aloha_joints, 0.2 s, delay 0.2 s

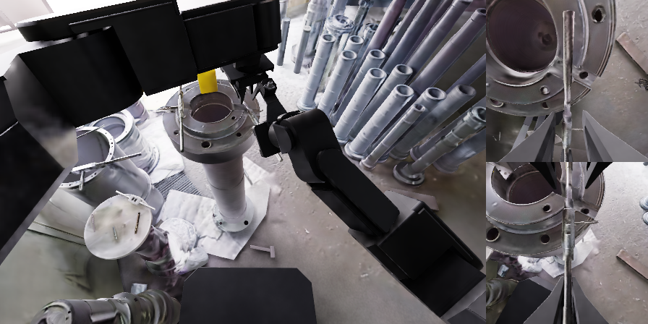R joints -22 13 45 -110 -15 -25 78, 527 -27 377, 56 27 -79, 43 -90 0, 8. L joints 73 -4 -82 66 95 88 -67, 624 18 403, -2 0 -100, 45 -89 -1, 28. Torso joints 0. Base. Camera 217 23 784, 50 0 -86, 1 -100 0
[1.269, -0.064, -1.435, 1.157, 1.659, 1.545, -1.177, 0.28, -0.376, 0.234, 0.783, -1.916, -0.268, -0.428, 1.368, 0.08, 0.000, 0.000, 0.000, 0.000]

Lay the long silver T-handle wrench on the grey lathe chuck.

[1.403, -0.153, -1.497, 1.291, 2.259, 1.560, -0.736, 0.30, -0.399, 0.241, 0.824, -1.916, -0.268, -0.459, 1.360, 0.00, 0.000, 0.000, 0.000, 0.000]
